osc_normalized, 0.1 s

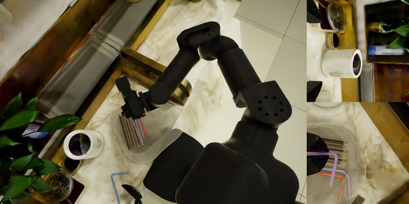R 403 -94 126, 24 4 -97, -53 -83 -17, 5. L 270 232 175, 96 -13 -26, -14 -99 0, 105. Camera 211 0 950, 14 -24 -96, -87 -50 0

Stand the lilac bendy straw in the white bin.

[0.075, 0.081, 0.101, 0.007, -0.106, 0.056, 0.97, 0.000, 0.000, 0.000, 0.000, 0.000, 0.000, -1.00]
